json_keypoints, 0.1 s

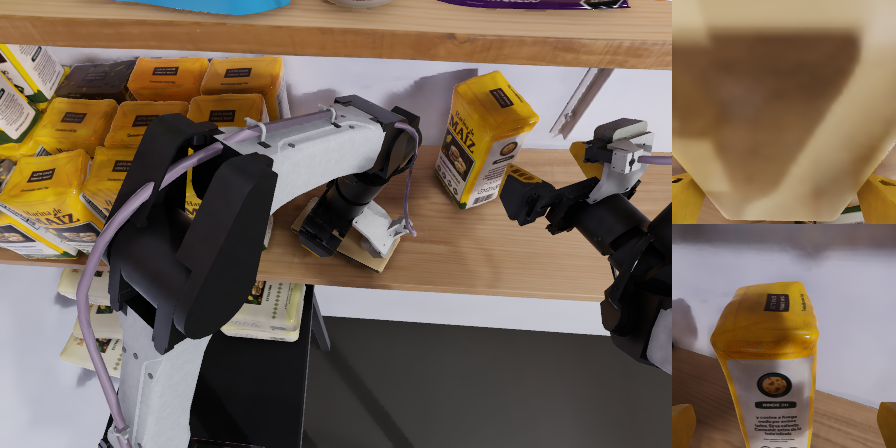R 397 -212 172, 89 44 -13, 44 -90 -3, 93. L 370 75 21, 8 34 -94, -92 40 6, 78. Camera 59 0 569, 49 10 -87, 11 -99 -6
{"right": {"points": [289.8, -264.3, 187.6, 371.8, -160.9, 173.3, 421.3, -262.3, 170.4]}, "left": {"points": [359.5, 33.9, 133.6, 324.8, 94.0, 24.1, 414.5, 55.0, 18.1]}}

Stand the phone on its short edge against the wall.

{"right": {"points": [289.9, -264.1, 187.7, 371.6, -160.4, 173.4, 421.6, -262.8, 170.4]}, "left": {"points": [354.5, 28.8, 158.3, 344.2, 78.2, 45.7, 396.8, 55.8, 45.6]}}
